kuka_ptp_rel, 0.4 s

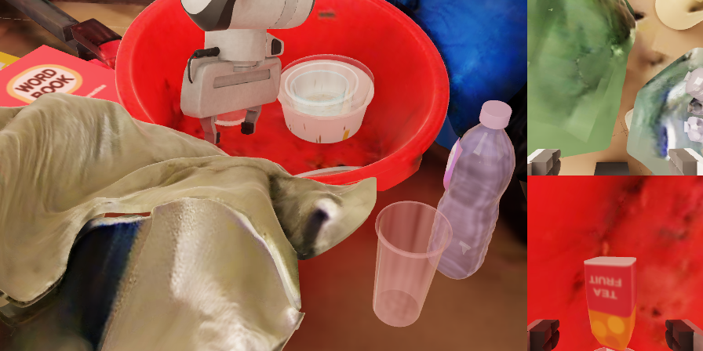R joints -39 65 21 -73 -3 116 23, 622 -677 118, -18 40 -90, -9 -92 -39, 76. L joints 1 -39 1 -158 -1 121 45, 337 454 464, 4 -2 -100, 2 -100 3, 78. Camera 153 -4 781, 38 -63 -68, -85 -53 1

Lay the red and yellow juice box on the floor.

R: PTP_REL {A1 1.07, A2 2.09, A3 -0.70, A4 -0.69, A5 -0.13, A6 2.83, A7 -0.65}
R: GRIP(76.6)
L: GRIP(78.0)
